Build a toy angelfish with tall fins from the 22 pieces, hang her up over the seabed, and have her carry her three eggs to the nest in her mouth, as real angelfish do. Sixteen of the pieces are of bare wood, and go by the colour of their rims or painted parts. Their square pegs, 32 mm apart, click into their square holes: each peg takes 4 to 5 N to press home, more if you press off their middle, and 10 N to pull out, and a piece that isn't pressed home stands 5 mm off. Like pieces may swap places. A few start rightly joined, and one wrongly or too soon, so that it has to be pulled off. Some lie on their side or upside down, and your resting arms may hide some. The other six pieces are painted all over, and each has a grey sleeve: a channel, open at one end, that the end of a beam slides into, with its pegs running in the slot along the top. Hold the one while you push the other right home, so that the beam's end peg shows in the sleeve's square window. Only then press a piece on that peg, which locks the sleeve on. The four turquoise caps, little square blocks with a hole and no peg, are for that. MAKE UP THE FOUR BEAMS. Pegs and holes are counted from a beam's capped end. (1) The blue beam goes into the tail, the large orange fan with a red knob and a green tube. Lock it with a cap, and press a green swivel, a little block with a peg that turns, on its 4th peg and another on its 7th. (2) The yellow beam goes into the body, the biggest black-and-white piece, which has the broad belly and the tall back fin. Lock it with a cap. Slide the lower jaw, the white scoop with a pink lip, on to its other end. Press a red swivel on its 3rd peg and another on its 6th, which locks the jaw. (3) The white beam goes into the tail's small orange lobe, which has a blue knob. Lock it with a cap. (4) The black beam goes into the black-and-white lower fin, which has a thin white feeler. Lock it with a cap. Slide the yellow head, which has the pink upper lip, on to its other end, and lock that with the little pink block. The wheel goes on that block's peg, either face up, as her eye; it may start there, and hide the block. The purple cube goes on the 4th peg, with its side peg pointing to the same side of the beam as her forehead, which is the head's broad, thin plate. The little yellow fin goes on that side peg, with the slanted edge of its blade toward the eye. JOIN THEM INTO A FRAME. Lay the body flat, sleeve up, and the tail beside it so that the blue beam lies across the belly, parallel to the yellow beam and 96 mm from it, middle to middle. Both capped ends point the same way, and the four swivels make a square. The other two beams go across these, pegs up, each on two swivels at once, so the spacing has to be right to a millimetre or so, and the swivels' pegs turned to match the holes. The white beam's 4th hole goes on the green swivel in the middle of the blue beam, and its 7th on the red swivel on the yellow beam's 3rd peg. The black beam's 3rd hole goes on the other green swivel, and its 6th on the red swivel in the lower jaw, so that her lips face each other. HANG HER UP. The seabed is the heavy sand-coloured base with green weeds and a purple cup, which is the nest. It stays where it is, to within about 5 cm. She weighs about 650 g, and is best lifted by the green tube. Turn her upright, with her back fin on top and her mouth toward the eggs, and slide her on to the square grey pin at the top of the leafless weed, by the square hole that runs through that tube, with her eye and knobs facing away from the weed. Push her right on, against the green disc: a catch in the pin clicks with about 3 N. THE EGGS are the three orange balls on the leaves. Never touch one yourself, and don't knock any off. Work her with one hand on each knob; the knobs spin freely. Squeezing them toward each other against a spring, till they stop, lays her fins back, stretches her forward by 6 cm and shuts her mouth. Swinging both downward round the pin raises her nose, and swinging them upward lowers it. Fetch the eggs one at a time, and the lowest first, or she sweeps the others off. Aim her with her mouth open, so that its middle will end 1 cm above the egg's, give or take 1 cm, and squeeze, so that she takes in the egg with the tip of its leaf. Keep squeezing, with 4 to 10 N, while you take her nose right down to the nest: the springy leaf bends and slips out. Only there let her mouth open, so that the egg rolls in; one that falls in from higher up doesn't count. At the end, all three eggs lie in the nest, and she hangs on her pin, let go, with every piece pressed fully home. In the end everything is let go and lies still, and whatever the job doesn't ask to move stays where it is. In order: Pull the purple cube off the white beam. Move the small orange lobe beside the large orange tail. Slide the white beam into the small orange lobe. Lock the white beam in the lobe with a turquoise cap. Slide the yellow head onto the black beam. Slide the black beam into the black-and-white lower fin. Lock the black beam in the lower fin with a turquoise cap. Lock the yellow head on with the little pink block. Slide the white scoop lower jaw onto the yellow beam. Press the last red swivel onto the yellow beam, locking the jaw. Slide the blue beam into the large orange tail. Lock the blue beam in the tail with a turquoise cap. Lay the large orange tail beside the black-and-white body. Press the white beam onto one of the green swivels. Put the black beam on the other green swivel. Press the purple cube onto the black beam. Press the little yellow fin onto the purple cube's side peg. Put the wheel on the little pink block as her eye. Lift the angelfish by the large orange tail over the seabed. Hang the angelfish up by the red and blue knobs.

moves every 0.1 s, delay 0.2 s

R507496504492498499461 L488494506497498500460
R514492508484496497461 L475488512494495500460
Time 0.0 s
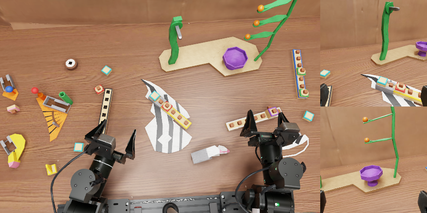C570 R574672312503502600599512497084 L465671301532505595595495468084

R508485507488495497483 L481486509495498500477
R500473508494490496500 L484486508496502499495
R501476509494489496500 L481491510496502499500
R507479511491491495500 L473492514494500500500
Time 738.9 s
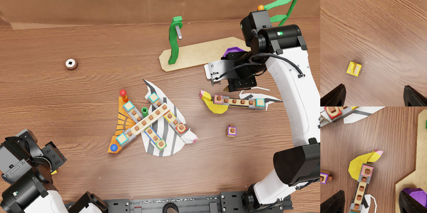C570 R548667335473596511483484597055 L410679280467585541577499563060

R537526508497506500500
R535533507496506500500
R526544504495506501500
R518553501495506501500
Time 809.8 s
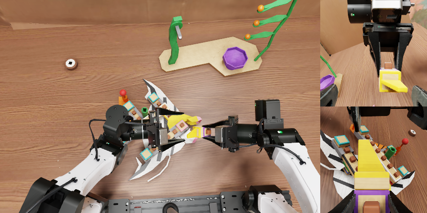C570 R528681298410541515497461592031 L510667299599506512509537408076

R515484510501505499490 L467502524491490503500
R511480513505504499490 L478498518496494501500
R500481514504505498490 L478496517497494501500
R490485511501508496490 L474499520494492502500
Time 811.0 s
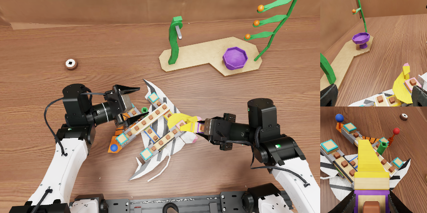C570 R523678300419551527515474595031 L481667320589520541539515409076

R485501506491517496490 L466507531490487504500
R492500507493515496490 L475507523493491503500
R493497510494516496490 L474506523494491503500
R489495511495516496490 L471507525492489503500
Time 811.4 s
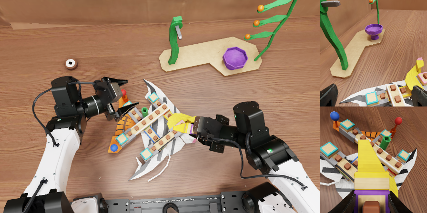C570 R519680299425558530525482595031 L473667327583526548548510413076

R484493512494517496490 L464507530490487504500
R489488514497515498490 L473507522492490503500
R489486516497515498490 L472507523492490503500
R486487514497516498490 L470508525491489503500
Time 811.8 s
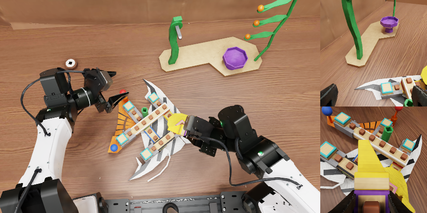C570 R515683298432566533534489593031 L464667335577532555557505418076

R482488513495516497490 L464508530490487504500
R487487512497514498490 L472509522491489503500
R487487514498515499490 L472509522491489502500
R485487513498515498490 L468509524489488502500
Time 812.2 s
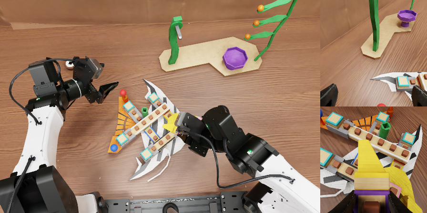C570 R511684299441572536546494589031 L454667343569539561566503425076

R482489513496516498490 L462510529488485502500
R486487513498514499490 L471510522490488501500
R488490513499514499490 L471511521490488501500
R488493512498515499490 L468511523488487501500
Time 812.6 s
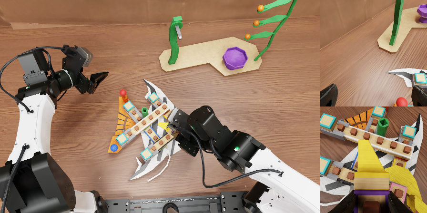C570 R507685299448577536554497584031 L445667350561545565573500432076

R486496512497516498490 L461511528488485502500
R489494511498513499490 L470512521490488501500
R491495511499513499490 L470512521490487501500
R493497510498514499490 L467512523488486501500
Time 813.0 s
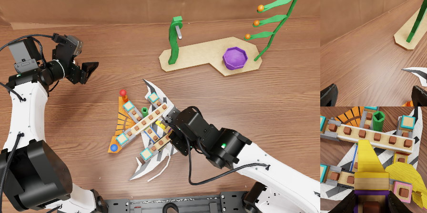C570 R505688300456582537564500577031 L436667358552552568580498441076

R493502509497515498490 L461512528487485501500
R494498509499512499490 L468513520490487501500
R493497509501509501490 L468514520490487501500
R492496508502506501490 L466513522488486501500
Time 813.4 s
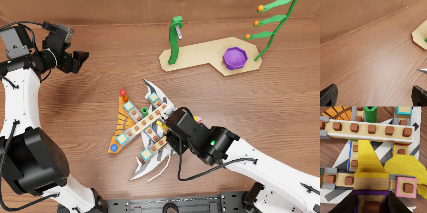C570 R505693300465587536573501568031 L427667366542558569587496451076

R491499507502505501490 L460513528488485502500
R491498507503504501490 L468515519490487501500
R491500507504503501490 L468521519490486501500
R492504506504502501490 L467524520489485501500
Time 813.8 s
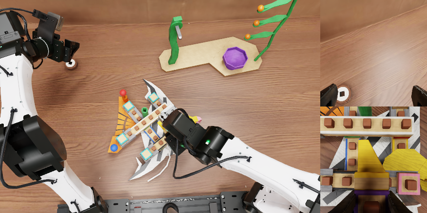C570 R505695300467587536576503564031 L418666373533565569592495461076

R494509504503501500490 L461528525488484502500
R499510502 L469528516489487501500
R500507501 L474537511489486501500
R499502503 L478544508489485501500
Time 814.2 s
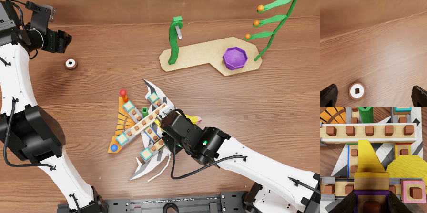C570 R503697301466586537577503564031 L409670380523571567596495472076

R498500503 L479552509488484502500
R498500503 L484545507490487501500
R498500503 L489547503490487501500
R498500503 L494548501490486502500
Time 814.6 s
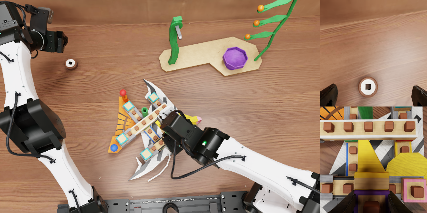C570 R503697301466586537577503564031 L403680382513577563599495485076

R498500503 L498558498487485502500
R498500503 L502554494487488500500
R499500502 L501553494488489500500
R499499502 L498551494489489500500
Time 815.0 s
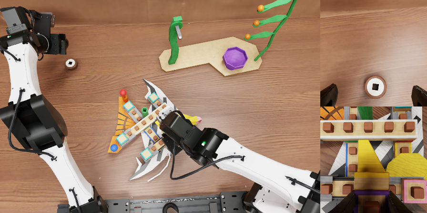C570 R503697301467586538577502563031 L402689384503580560600499497076

R499499501 L499551494489489500500
L501551493489490500500
R499499501 L502543492490493499500
L501538492492495499500
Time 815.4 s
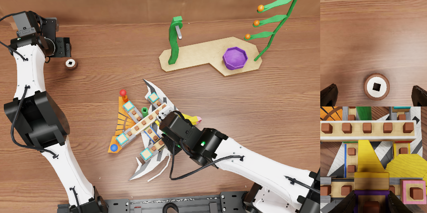C570 R503697301467586539577501563031 L401696384497582557600500505076

R499499501 L501536493493496499500
L501537493493497499500
R499499501 L502535493493498498500
L503535492493498498500
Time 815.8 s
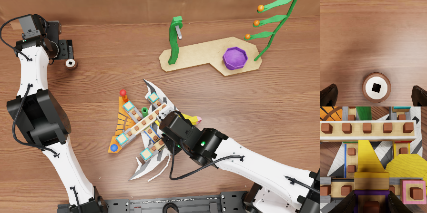C570 R503697301467586539577501563031 L401699384496583556600500507076

L503536492494498498500
L503537492494498498500
L503536491493498498500
L503532492493498498500
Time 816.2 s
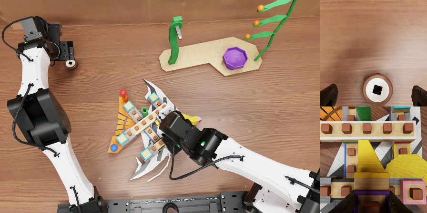C570 R503697301467586539577501563031 L401702384496583556600500508076

L503530492493498499500
L503529492494498499500
L503527493494498498500
L504527492493499498500
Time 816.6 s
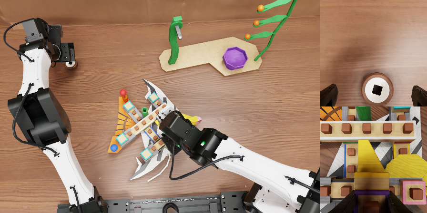C570 R503697301467586539577501563031 L400703384495583556600500508076

L504526492494499498500
L503525492494499498500
L503525492494498499500
L503526492494498499500
L503526492493498499500
L504524493494499498500
L504524493494499498500
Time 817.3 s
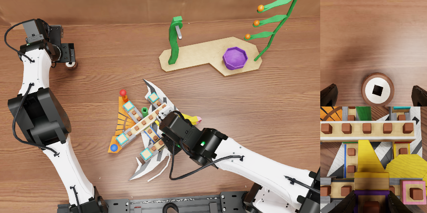C570 R503697301467586539577501563031 L401704384495583555600500508076

L504524493494499498500
L503524493494499499500
L503524493494498499500
L503524493494498499500
L503524493494499498500
L504524493494499498500
L504524493494499498500
L503524493494498499500
R500500500 L500500500500500500500
hold
hold
hold
L502507498498499500500
L503519494495499499500
L503525492494498499500
L503524493494498499500
L503524493494499499500
L504524493494499498500
L504523493494499498500
L503524493494499499500
L503524493494499499500
L503524493494499499500
L503524493494499499500
L503524493494499499500
L503524493494499498500
L503523493494499498500
L503524493494499499500
L503524493494498499500
L503524493494498499500
L500500500500500500500
hold
hold
hold
hold
hold
R500500500
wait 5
R499503499
R498505499500500499490
R498507499
R499510498499501498490
R499512498498502497490
R500512498498502497490
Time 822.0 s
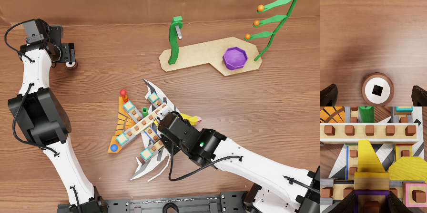C570 R501698301466586539577501564031 L401704384495583555600500508076

R500509499
R500505500
R500503500
R501503500
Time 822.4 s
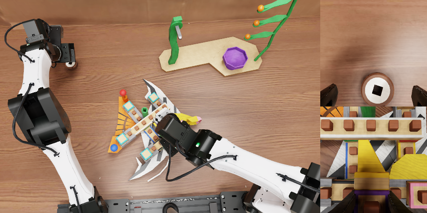C570 R501700300469587538577500564031 L401704384495583555600500508076

R501503501
R501503501
R501503500
R500503500
R501503501
R501503501
R501503500
R501503500
R501503501
R502505501
R502508501
R503508501
R505509499
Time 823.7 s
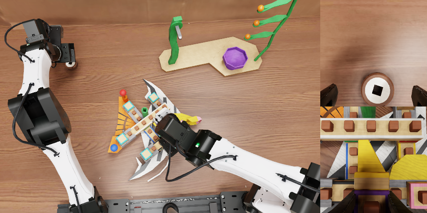C570 R500700301468586539577500564031 L401704384495583555600500508076

R506509499498501498490
R505508499
R505508499
R505508499
R505508499
R505508499
R504506500
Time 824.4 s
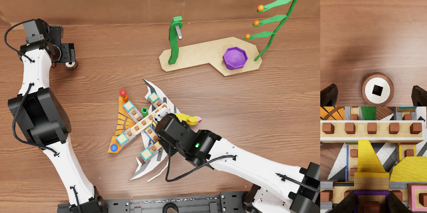C570 R501700301468586539577500564031 L401704384495583555600500508076

R502504500
R501501500
hold
hold
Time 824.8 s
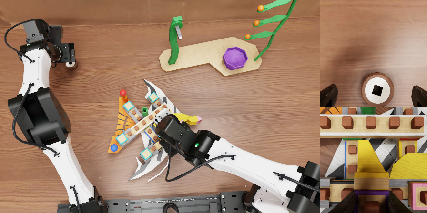C570 R501702300469587538577500564031 L401704384495583555600500508076

R501503500
R501506500
R500508500
R500509500
R501506500
R502504499
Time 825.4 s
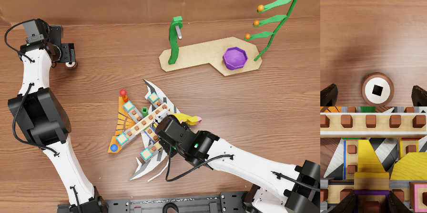C570 R501703301468587539577500564031 L401704384495583555600500508076

R502502499
R502502499
R502502499
R502502499
R502502499
R502502499
R502502499
R501502499
R501502499
R501502499
R501502499
R501502499499500497490
R500502499499500496490
R500500500499500496490
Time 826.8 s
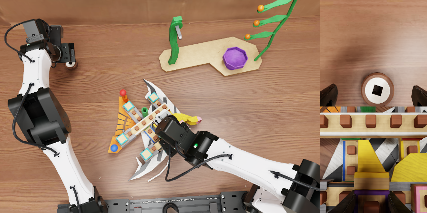C570 R501704301469587538577500563031 L401704384495583555600500508076

R499498501
R506509495497500494490
R513521489494500491490
R520531484490500488490
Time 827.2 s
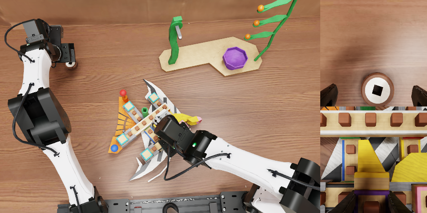C570 R501705301470588538577499563031 L401704384495583555600500508076

R526541478487499485490
R534552471484499481490
R541560463481499478490
R540557464481499479490
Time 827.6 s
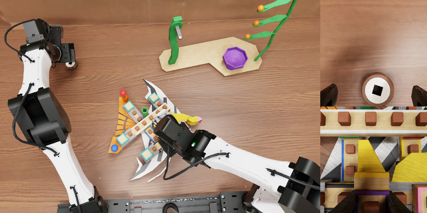C570 R501705301471588537577499564031 L401704384495583555600500508076

R539555466482499480490
R539554466482499480490
R539555465482499480490
R538555465482499480490
R539555465482499480490
R539554466482499480490
R539555466482499480490
R539555465482499480490
R538555465482499480490
R538555465482499480490
R539555466482499480490
R539555466482499480490
R500500500500500500490
hold
R501504499498500498490
R502505498498500497490
R502504498
R500501500500500500490
R499500500
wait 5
R500500499500500500528
R500500499500500500528
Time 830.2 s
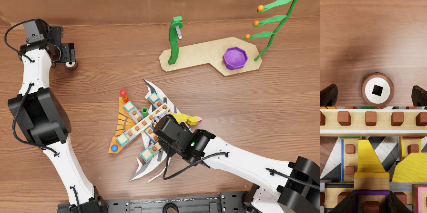C570 R501705301471588537577499564033 L401704384495583555600500508076

R500500499500500500522
R498498500
R498498501
R498498501
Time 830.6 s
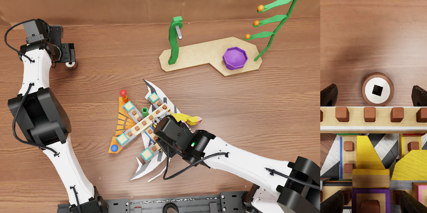C570 R502706300472589537577498563057 L401704384495583555600500508076

R498498501
R498498501
R498498501
R498498501
R498498501
R498498501
R498498501
R498498501
R499498501
R499498501
R499498501
R499498501
R499498501
R497481502501500502500
R495463503502500503500
R493450504502500504500
R491442506504500506500
R492457504498500501460
R494475502492499496460
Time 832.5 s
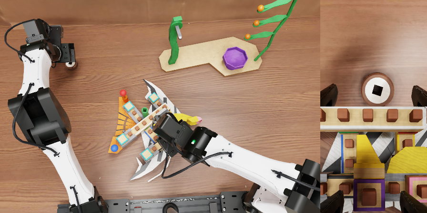C570 R502697300474590535578497563057 L401704384495583555600500508076

R494488503488499493464
R495498502486499491482
R495498502485499491500
R493496502485499492500
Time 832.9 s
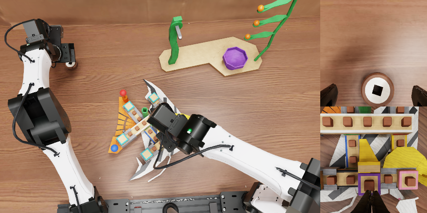C570 R503692300488597522578496562000 L401704384495583555600500508076

R492495503490498496500
R493496502496498500500
R495500500498498502500
R497503500
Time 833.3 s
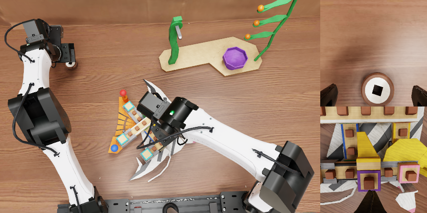C570 R502692300494599513578496562000 L401704384495583555600500508076

R498506500
R499508500
R501512499
R503515497
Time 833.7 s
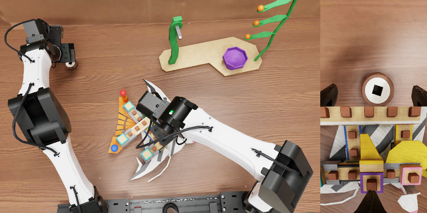C570 R501692301492599514578498562000 L401704384495583555600500508076

R504515496498498498500
R504511496498498498500
R504509497498498499500
R503508497498498499500
